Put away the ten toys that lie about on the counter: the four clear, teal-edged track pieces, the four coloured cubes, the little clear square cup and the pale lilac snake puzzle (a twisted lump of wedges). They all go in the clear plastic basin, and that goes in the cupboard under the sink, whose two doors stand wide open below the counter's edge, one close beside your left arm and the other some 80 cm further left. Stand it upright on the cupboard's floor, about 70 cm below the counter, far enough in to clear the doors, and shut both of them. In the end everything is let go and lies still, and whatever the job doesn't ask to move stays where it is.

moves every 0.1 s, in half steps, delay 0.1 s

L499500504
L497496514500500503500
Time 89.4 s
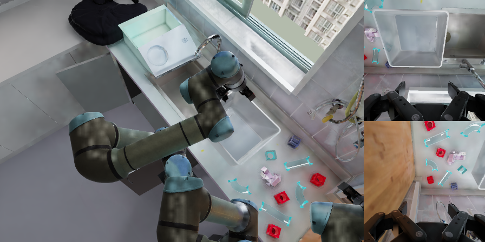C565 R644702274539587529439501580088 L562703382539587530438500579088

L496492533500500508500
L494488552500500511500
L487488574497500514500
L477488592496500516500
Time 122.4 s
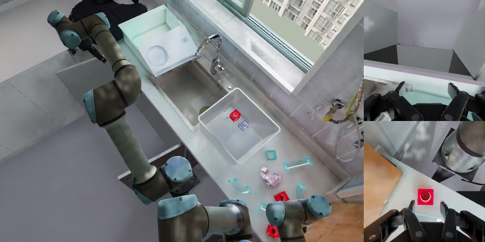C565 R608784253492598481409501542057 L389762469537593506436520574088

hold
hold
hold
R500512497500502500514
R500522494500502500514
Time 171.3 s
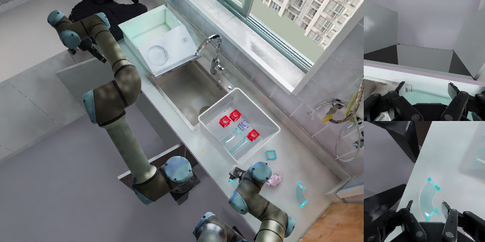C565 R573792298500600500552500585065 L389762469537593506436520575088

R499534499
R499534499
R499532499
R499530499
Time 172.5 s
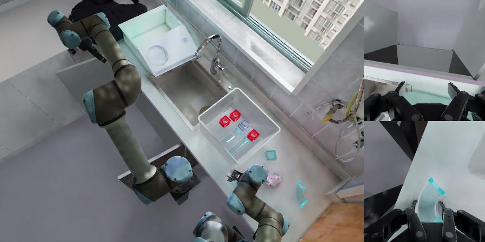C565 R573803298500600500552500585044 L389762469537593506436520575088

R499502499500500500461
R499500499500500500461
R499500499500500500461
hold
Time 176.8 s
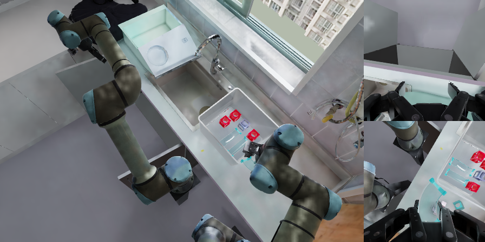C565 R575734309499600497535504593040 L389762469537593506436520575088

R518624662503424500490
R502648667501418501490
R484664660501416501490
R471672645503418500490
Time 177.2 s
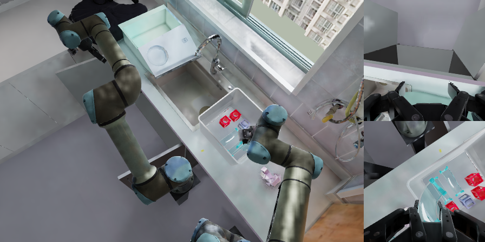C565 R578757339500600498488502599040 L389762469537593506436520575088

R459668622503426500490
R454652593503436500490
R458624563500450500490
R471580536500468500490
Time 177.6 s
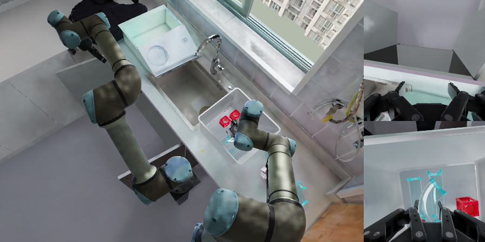C565 R571786360500600500445500584040 L389762469537593506436520575088

R486536514499486501490
R496508504
hold
hold
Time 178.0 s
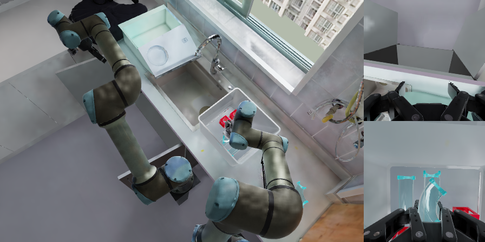C565 R568793363500600500437500578040 L389762469537593506436520575088

hold
hold
R500500500500500500514
R500500500500500500512
R500498500500500500512
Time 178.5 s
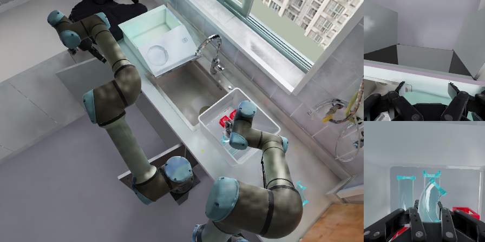C565 R568793363500600500437500578041 L389762469537593506436520575088

R500498500500500500508
R500490500
R500480500
R500482500
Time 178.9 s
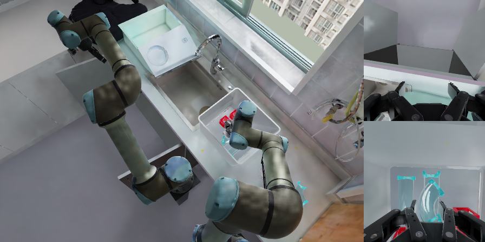C565 R568792363500600499437500578052 L389762469537593506436520575088

R500490500
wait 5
R506492497500498500500
R521470490497490500500
R541436478493478499500
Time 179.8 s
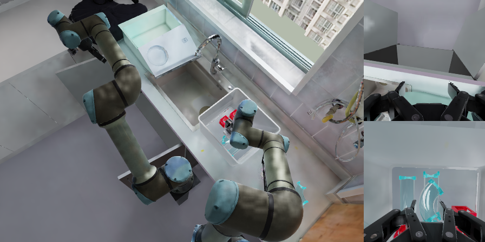C565 R569789362500600499436500577052 L389762469537593506436520575088

R558404464490468499500
R566384450489462500500
R567376437487460502500
R560376430487460502500
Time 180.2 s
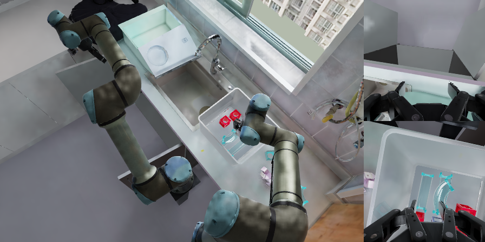C565 R579773355500600493422505563052 L389762469537593506436520575088

R547386429489464503500
R535408439490472504500
R521440459494482503500
R510474481499492501500
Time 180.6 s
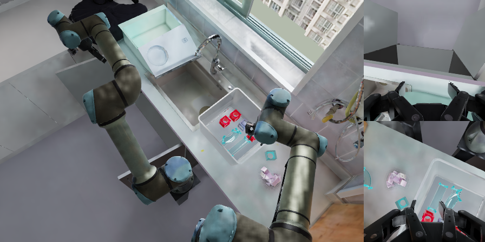C565 R587752343500599486410507544052 L389762469537593506436520575088

R503494494
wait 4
R508504500
R530514493497496500500
R563530481497490500500
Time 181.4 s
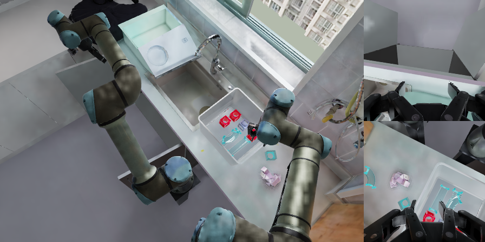C565 R588752342500599486410506543052 L389762469537593506436520575088

R594546466497486503500
R617556452497484503500
R631564435497482503500
R636570418497480503500
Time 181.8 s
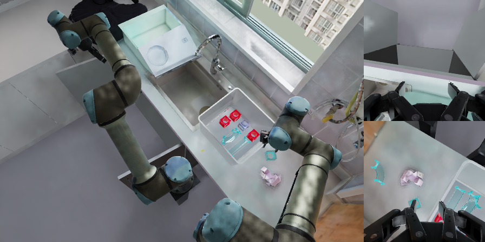C565 R605760335500599485406506535052 L389762469537593506436520575088

R637574402496478504500
R629574394494478506500
R617570385494478506500
R600564386494480506500
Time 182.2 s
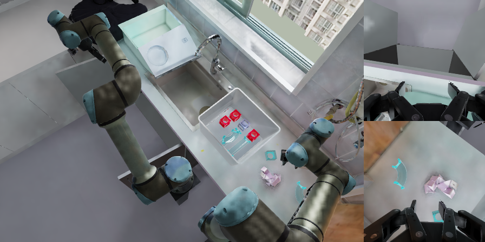C565 R632774315500598482402503520052 L389762469537593506436520575088

R582556390494482506500
R564548406497484506500
R544536426499488504500
R525524454497492503500
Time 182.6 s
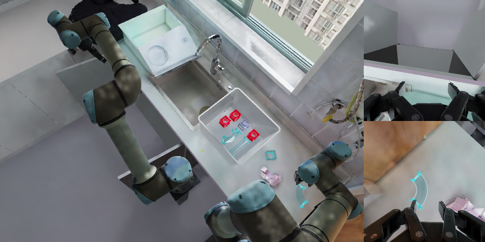C565 R645783297499598480400500509052 L389762469537593506436520575088

R510510479
R503504494
hold
hold
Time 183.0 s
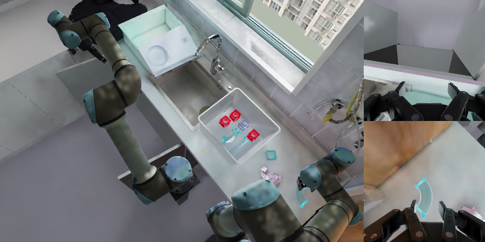C565 R646784295498598479400500508052 L389762469537593506436520575088

hold
R500512497500500500513
R499524496500500500513
R498534493500500500513
R498534493
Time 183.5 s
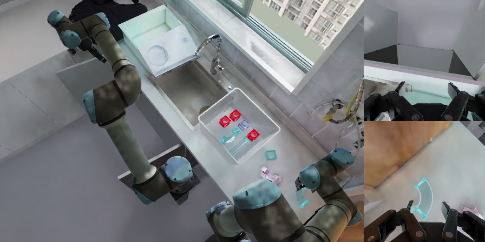C565 R646787294498598479400500508064 L389762469537593506436520575088

R498534493
R497530494
R500530494
R498530493
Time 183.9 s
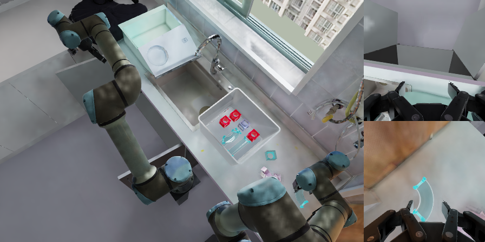C565 R646793293499598479400500508064 L389762469537593506436520575088

R500534492
R498532493
R500530494
R497528494
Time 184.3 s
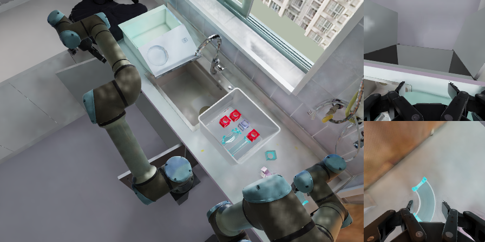C565 R646798292499598479400500508064 L389762469537593506436520575088

R498524493
R499518496
R500512497
R499508499500500500460
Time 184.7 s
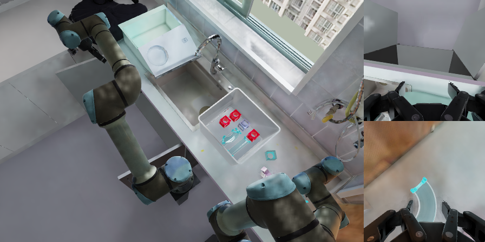C565 R646802291499598479400500508064 L389762469537593506436520575088

R499504499500500500460
R499502499500500500460
R500500500500500500460
R500500500500500500461
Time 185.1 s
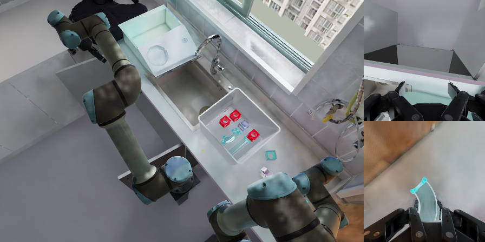C565 R646803291499598479400500508040 L389762469537593506436520575088

R500500500500500500461
R500500500500500500461
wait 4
R499488501
R500476503
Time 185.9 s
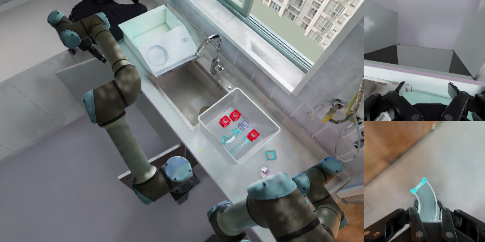C565 R646803291499598479400500508040 L389762469537593506436520575088

R501466504
R501466504
R499466504
R500474503
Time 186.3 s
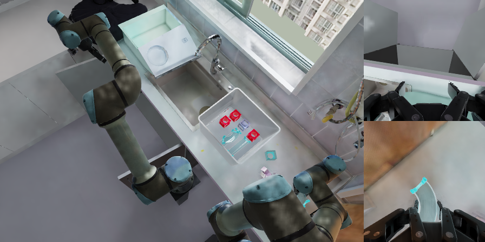C565 R646797291498598479400500508040 L389762469537593506436520575088

R500486503
R501496501
hold
hold
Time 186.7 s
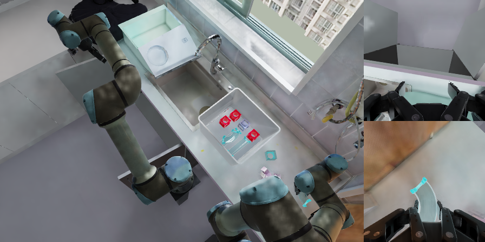C565 R646795292499598479400500508040 L389762469537593506436520575088

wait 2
R497496509
R493486527503506500490
R485470553504510499490
R476454577504516499490
R460440598504520499490
R445428611506524497490
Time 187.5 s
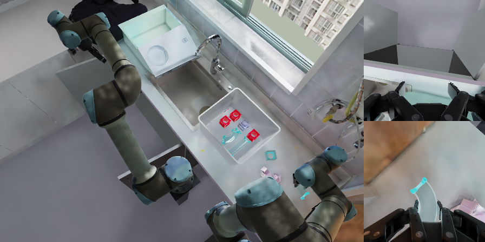C565 R642788304498598481401501517040 L389762469537593506436520575088

R428416620506528497490
R412408621506528497490
R398402619506530500490
R387402610504528501490
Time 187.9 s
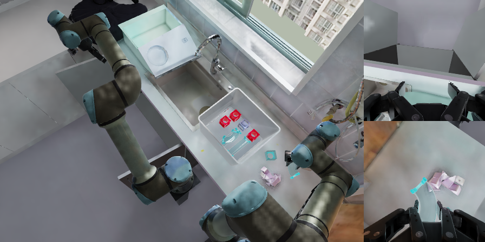C565 R629774323496599485405501532040 L389762469537593506436520575088

R381402596503528503490
R381406579501526501490
R388414564501524501490
R402428549501520501490
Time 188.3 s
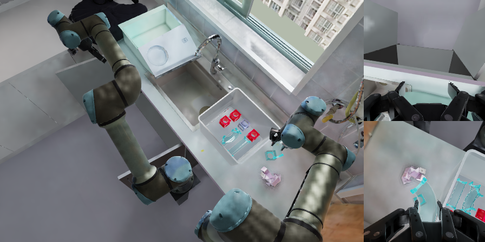C565 R608756340493599488412500548040 L389762469537593506436520575088

R424446532500516503490
R452466518499510501490
R479484507
R494498503
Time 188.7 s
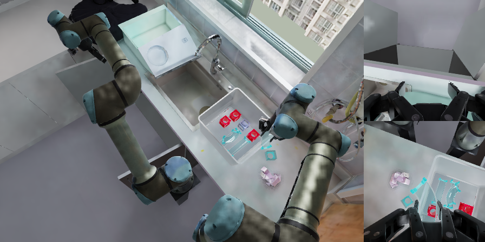C565 R596747346491599488417499556040 L389762469537593506436520575088

hold
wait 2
R493512507500502500490
R476540527500508500490
R450578554499518501490
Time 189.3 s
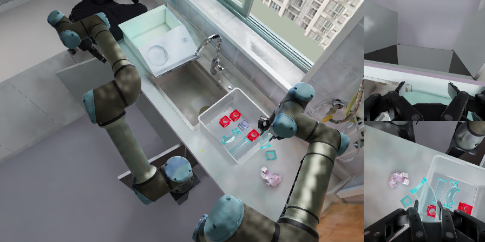C565 R594748348491599489418499557040 L389762469537593506436520575088

R423614573496524504490
R402636578494530506490
R389644571493530504490
R389634557494528503490
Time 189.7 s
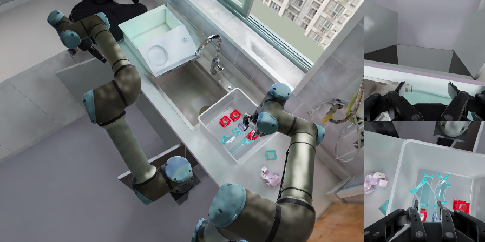C565 R578771361486598488429499571040 L389762469537593506436520575088

R403612539494522503490
R435574521496516501490
R470534507496508501490
R493510502
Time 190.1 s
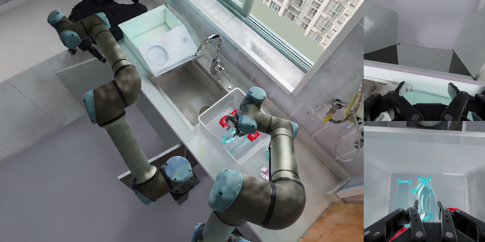C565 R565786367484598487437500578040 L389762469537593506436520575088

hold
hold
hold
hold
R500500500501500501514
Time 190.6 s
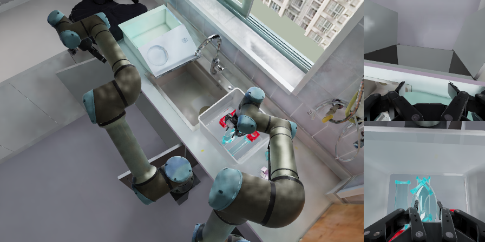C565 R565786367484598486437501578040 L389762469537593506436520575088

R500498500500500500512
R501498499500500500512
R501496499500500500508
R499490499
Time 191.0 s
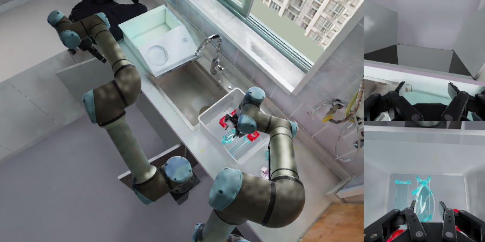C565 R565786367484598486437500578052 L389762469537593506436520575088

R499480499
R499482499
R500490500
hold
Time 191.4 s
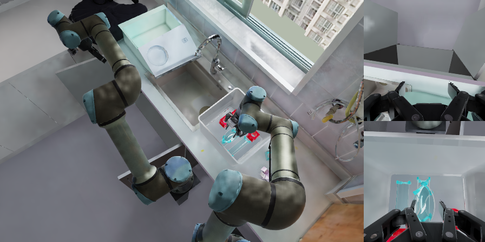C565 R565784367483598487437500578052 L389762469537593506436520575088

hold
R522478488501510496500
R573428457503536491500
R632370411503570486500
R655342372503590483500
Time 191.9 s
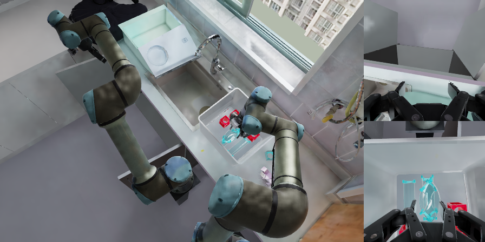C565 R573776362485598490448501586052 L389762469537593506436520575088

R634356363503588483500
R586404394501562487500
R538456447500530494500
R508492486499508499500
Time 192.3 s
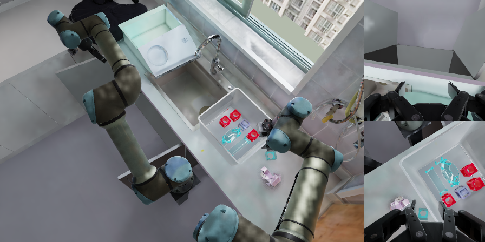C565 R594753341491600497494502600052 L389762469537593506436520575088

hold
hold
hold
R513516487501510501500
R542552457503536506500
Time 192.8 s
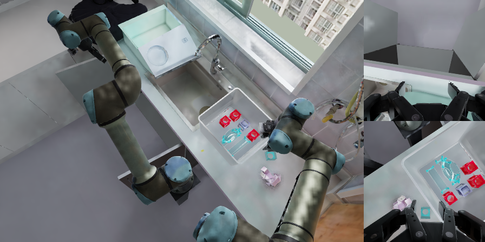C565 R595753340491600497496502600052 L389762469537593506436520575088

R574598416506572508500
R583628383507598513500
R571634370509604514500
R547616383509592514500
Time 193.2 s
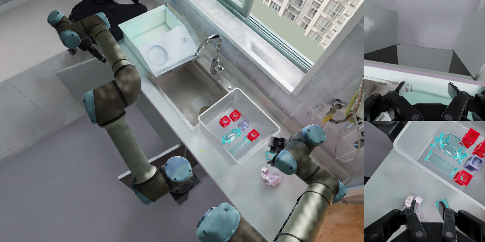C565 R607770325486599506540500592052 L389762469537593506436520575088

R524578420506564508500
R509536465503530503500
R501508493500508500500
hold
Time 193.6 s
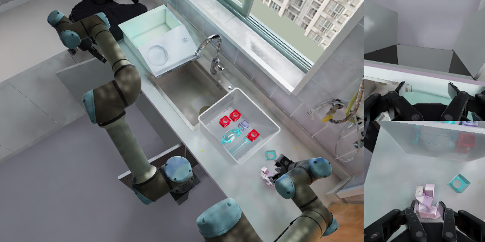C565 R611783312485598514570500572052 L389762469537593506436520575088

hold
hold
hold
R499510501500500500517
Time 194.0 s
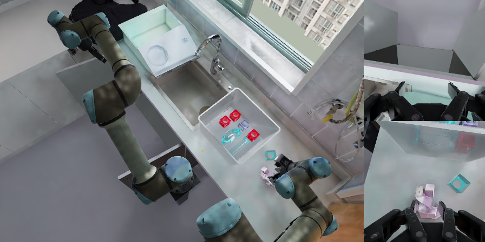C565 R611783312485598514570500571052 L389762469537593506436520575088

R497522503500500500517
R494532503500498500517
R494534503
R493534502
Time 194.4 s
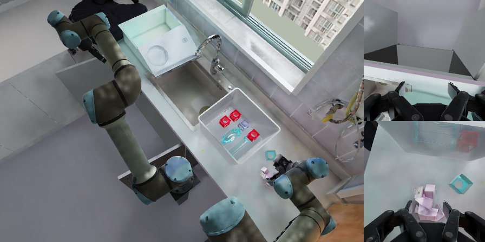C565 R611787312485598514570500572068 L389762469537593506436520575088

R494532503
R494532503
R494532503
R493534504
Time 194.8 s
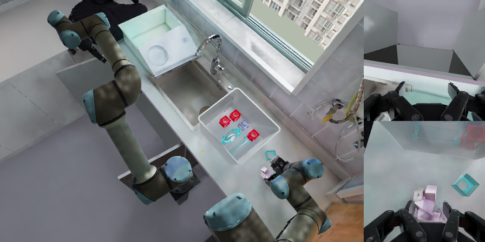C565 R610793313485598514569500572068 L389762469537593506436520575088

R493532504
R493530504
R494526503
R494522503
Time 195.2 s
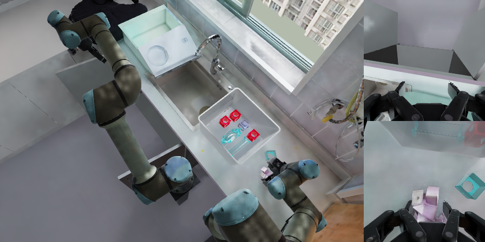C565 R609799314485598514569500572068 L389762469537593506436520575088

R497518503
R496514501
R499508501501500501460
R497504500501500501460
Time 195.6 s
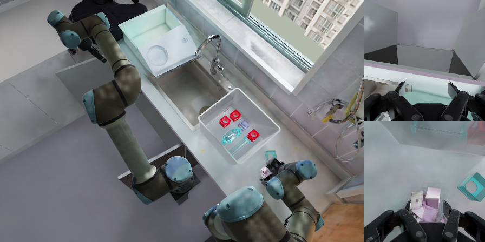C565 R608801314485598514569500572068 L389762469537593506436520575088

R500500500500500500460
R499500499500500500460
R499500499500500500460
R499500499500500500460
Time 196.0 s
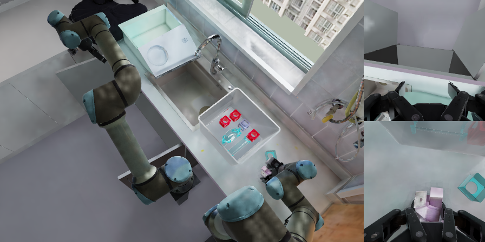C565 R608802314485598514569500572051 L389762469537593506436520575088

R500500500500500500460
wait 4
R501488499
R501476499
R503466497
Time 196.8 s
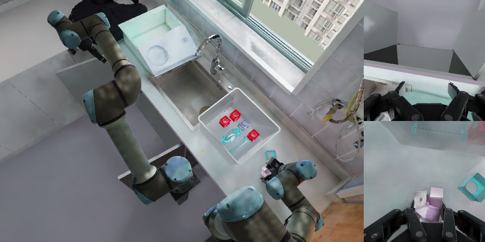C565 R608801314485598514569500572051 L389762469537593506436520575088

R503466497
R504466499
R503474500
R503486500
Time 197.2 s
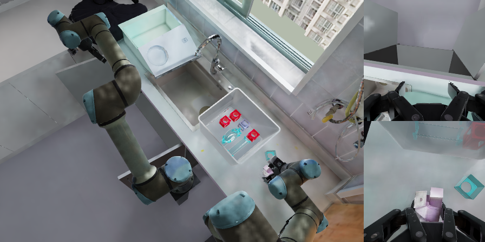C565 R609794314485598514569500572051 L389762469537593506436520575088

R500496500
hold
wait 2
R502492507
R505476524500504500490
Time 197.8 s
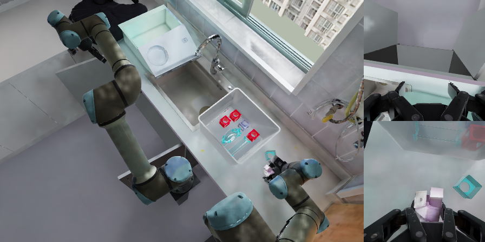C565 R609794314485598514569500572051 L389762469537593506436520575088

R506448548499508499490
R504422573499514499490
R496396593499518499490
R483374609500520500490
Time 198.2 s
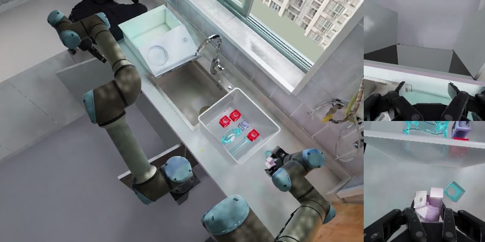C565 R610783323486598515574500568051 L389762469537593506436520575088

R465354616500522500490
R446344615500522500490
R428336608500524500490
R415336596501522501490
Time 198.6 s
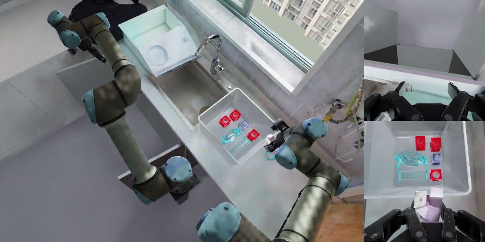C565 R601753346489598517583500555051 L389762469537593506436520575088

R408342580503522503490
R407358563503518503490
R416378546503516503490
R431408531500512503490
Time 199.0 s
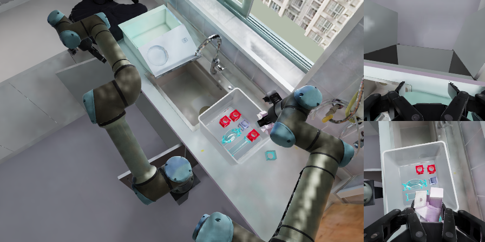C565 R586729358490598520589500546051 L389762469537593506436520575088

R456444516500508503490
R480476506
R496494501
hold
